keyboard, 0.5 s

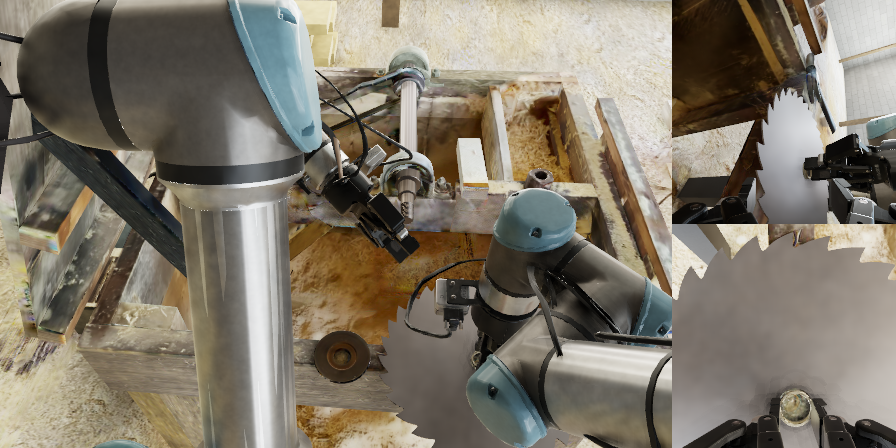R 194 733 376, 0 100 1, 11 -1 99, 29. L 91 689 539, 66 42 -62, 15 -88 -44, 64. Camera 753, -3 75 66, 100 4 0

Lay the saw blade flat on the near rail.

R> x8
